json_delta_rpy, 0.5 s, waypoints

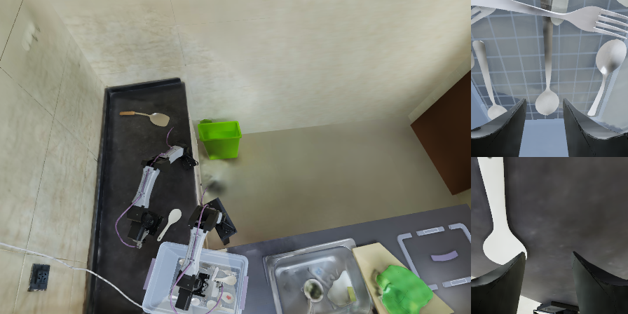R 291 85 44, -1 -2 -100, 63 -78 1, 49. L 248 457 62, -8 12 -99, 66 75 3, 39. Camera 81 564 1363, -23 -40 -89, -87 49 0

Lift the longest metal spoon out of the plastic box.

{"right": {"position": {"x": -15.9, "y": 61.5, "z": 0.8}, "rotation": {"roll": 1.3, "pitch": -0.9, "yaw": -7.3}, "grip": 0.55}, "left": {"position": {"x": 0.5, "y": 0.6, "z": 0.6}, "rotation": {"roll": 0.1, "pitch": -0.1, "yaw": 0.0}, "grip": 0.46}}
